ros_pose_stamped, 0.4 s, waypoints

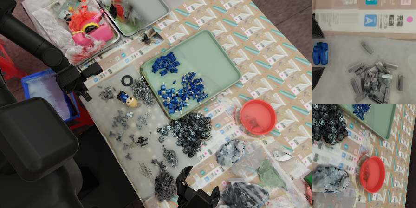R 372 -331 223, 77 21 -60, 27 -96 0, 108. L 164 277 32, -1 1 -100, 1 -100 -1, 45. Camera 245 -191 1117, 15 20 -97, 81 -59 0
right_pose: {position: {x: 0.3724, y: -0.3311, z: 0.2227}, orientation: {x: -0.887, y: -0.119, z: -0.442, w: 0.061}}
right_gripper: {position: 0.1080}
left_pose: {position: {x: 0.1642, y: 0.2766, z: 0.0320}, orientation: {x: -1.000, y: -0.005, z: 0.007, w: 0.003}}
left_gripper: {position: 0.0448}

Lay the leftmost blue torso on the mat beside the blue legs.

left_pose: {position: {x: 0.2507, y: 0.2291, z: 0.0821}, orientation: {x: -0.993, y: -0.115, z: -0.015, w: 0.007}}
left_gripper: {position: 0.0372}
